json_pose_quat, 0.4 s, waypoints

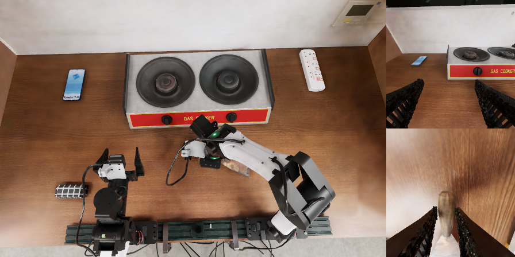R 241 -28 44, 1 15 -99, 99 -15 -2, 30. L 244 247 168, 99 2 -15, 1 -100 -3, 94. Camera 31 23 899, 36 -1 -93, -3 -100 -1
{"right": {"position": [0.241, -0.028, 0.044], "rotation": [0.054, -0.755, -0.651, -0.050], "gripper": 0.030}, "left": {"position": [0.244, 0.247, 0.168], "rotation": [0.017, -0.757, 0.007, -0.654], "gripper": 0.094}}

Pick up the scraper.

{"right": {"position": [0.239, 0.002, 0.032], "rotation": [0.073, -0.544, -0.834, -0.045], "gripper": 0.000}}
